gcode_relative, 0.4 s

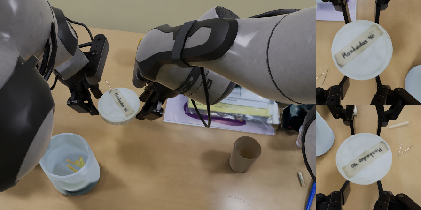R 552 46 94, 2 44 -90, 100 1 2, 50. L 554 163 84, -1 -38 -93, -100 2 0, 50. Camera 4 -5 857, 59 1 -81, 11 -99 6

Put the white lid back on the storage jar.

T1 G91 G1 X-77.5 Y51.6 Z67.4 A0.2 B0.1 C-0.2 S50.4
T2 G91 G1 X-77.2 Y51.1 Z65.9 A0.1 B0.2 C0.3 S49.7
